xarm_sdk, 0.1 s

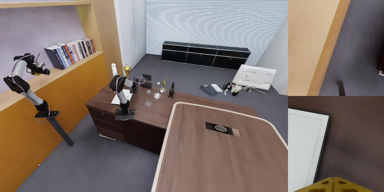R 284 -485 56, 60 2 -80, 3 -100 -1, 0. L 273 438 312, 48 -2 -87, -1 -100 1, 94. Camera -829 -583 908, 77 -1 -64, -2 -100 -1
right.set_servo_cartesian([283.6, -484.9, 56.3, -179.4, -36.6, 1.2])
right.set_gripper_position(0)
left.set_servo_cartesian([272.8, 438.3, 312.3, 179.2, -29.0, -0.2])
left.set_gripper_position(850)

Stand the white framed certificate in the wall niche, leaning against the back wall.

right.set_servo_cartesian([289.5, -485.7, 48.5, -179.7, -38.9, 2.3])
